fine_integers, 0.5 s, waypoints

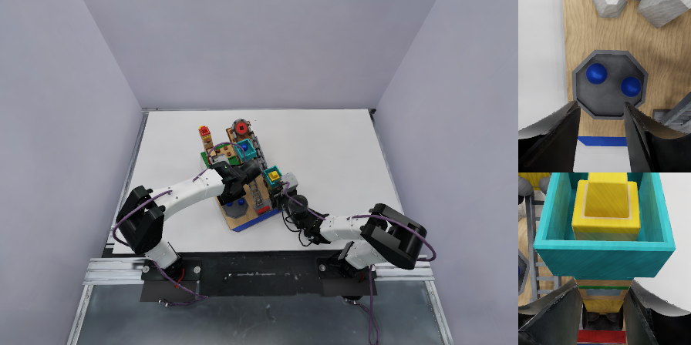R 264 -61 94, 88 44 -21, 45 -89 1, 31. L 238 108 96, 44 22 -87, 48 -88 2, 42. Camera -173 14 950, 51 -2 -86, -1 -100 1
26427,-6140,9443,-21838,-5232,-17683,3137,23753,10754,9569,-28421,-7354,-7523,4192

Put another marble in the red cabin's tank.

26427,-6137,9456,-21843,-5225,-17681,1702,23151,11014,9011,-28198,-7144,-7261,4208
